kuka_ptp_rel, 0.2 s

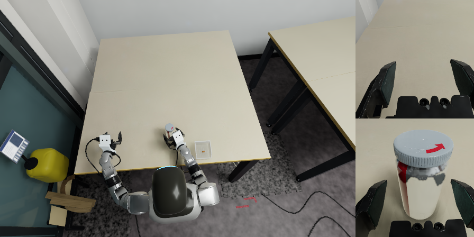R joints -22 0 15 18 6 9 5, 404 -6 60, 89 42 -15, 43 -90 -1, 81. L joints -18 37 25 3 -23 35 -27, 388 307 149, 98 -9 -16, -9 -100 2, 71. Camera -111 -23 1099, 50 -3 -86, -10 -99 -2

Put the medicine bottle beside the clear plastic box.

R: PTP_REL {A1 -2.53, A2 0.67, A3 -0.54, A4 5.22, A5 -0.04, A6 -2.64, A7 -0.02}
R: GRIP(77.7)
L: GRIP(72.5)
